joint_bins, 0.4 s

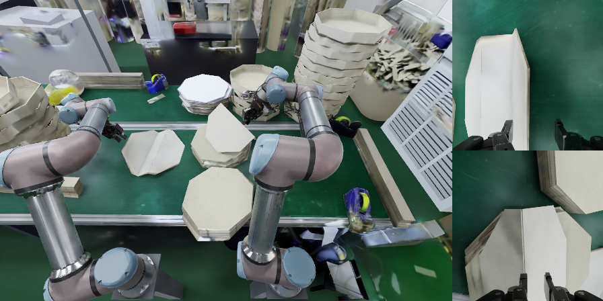R joints 81 -63 71 -90 -66 -37, 679 -170 245, -4 42 -91, -45 80 39, 23. L joints 109 -46 61 -89 -118 31, 667 545 121, -6 -53 -85, 10 84 -53, 52. Camera -116 -54 970, 63 -1 -77, 0 -100 1

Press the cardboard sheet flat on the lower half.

137 143 104 136 116 133 67 128 128 128 128 128 128 153
